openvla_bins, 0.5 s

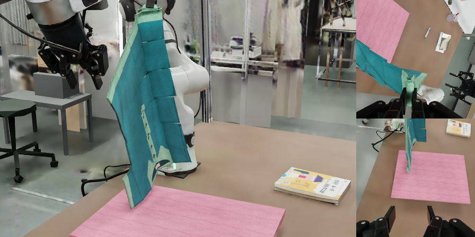R -191 -72 1033, 19 69 69, 95 4 -30, 56. L -74 -301 1326, -11 91 -39, 7 -39 -92, 12. Camera 776, 0 -95 -30

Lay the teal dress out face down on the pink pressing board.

138 119 168 106 107 128 161 128 128 128 128 128 128 0
